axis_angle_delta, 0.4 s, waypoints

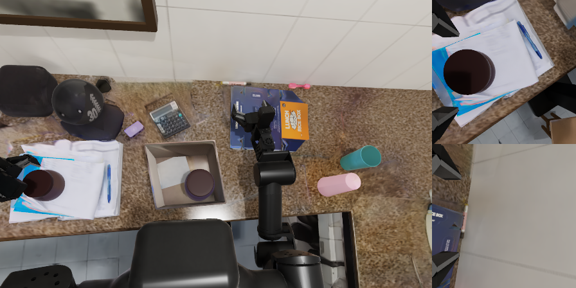R 565 -228 172, 95 15 -26, 15 -99 -1, 107. L 278 504 146, -8 -19 -98, -86 50 -2, 107. Camera 161 -7 992, 27 -11 -96, -3 -99 11

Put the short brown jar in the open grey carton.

left position: -0.5 -0.9 -4.6; rotation: -0.29 0.90 0.32 0.5; gripper: 10.6
